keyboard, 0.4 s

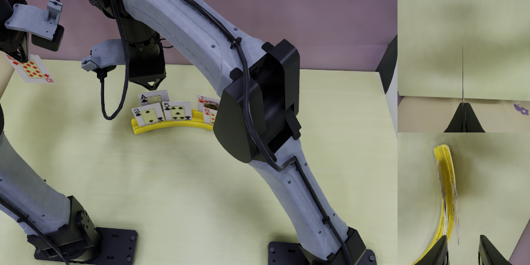R -117 455 360, -6 100 7, -16 -8 98, 27. L -350 387 372, -12 99 0, 0 0 -100, 1. Camera 611, -4 89 46, 100 4 0

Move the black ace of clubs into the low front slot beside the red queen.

R> a1 f1 L> x1
